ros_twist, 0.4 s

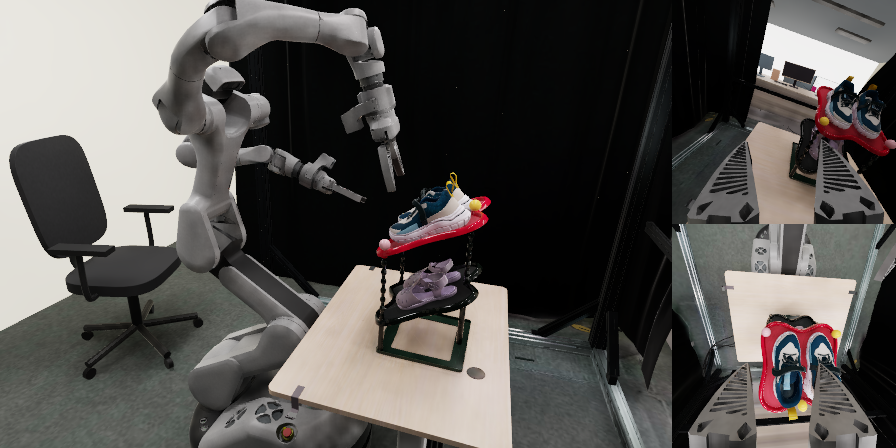R 553 -64 514, 26 10 -96, -4 99 9, 114. L 359 269 346, 94 2 -35, 14 -94 31, 118. Camera 780 -1136 786, -32 88 -34, 94 34 0

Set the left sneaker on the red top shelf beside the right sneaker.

right_twist: {linear: {x: -0.031, y: -0.007, z: 0.017}, angular: {x: 0.02, y: 0.00, z: 0.01}}
right_gripper: {position: 0.119}
left_twist: {linear: {x: 0.000, y: 0.000, z: 0.000}, angular: {x: 0.00, y: 0.00, z: 0.00}}
left_gripper: {position: 0.119}
